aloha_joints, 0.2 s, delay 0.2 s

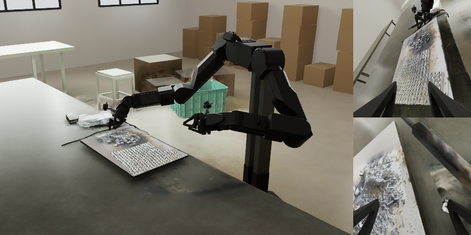R joints -44 10 -9 -37 -30 21 54, 655 -236 38, 57 46 -68, 9 -86 -50, 99. L joints 2 -46 -10 112 5 -36 -4, 393 198 181, 65 -70 -28, -67 -37 -64, 46. Camera 991 1683 803, -32 -88 -34, -94 34 0
[0.042, -0.808, -0.177, 1.962, 0.095, -0.620, -0.071, 0.46, -0.772, 0.166, -0.151, -0.645, -0.521, 0.362, 0.947, 0.99]

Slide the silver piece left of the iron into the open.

[0.042, -0.808, -0.177, 1.962, 0.095, -0.620, -0.071, 0.46, -0.712, 0.137, -0.152, -0.788, -0.457, 0.188, 1.017, 1.00]
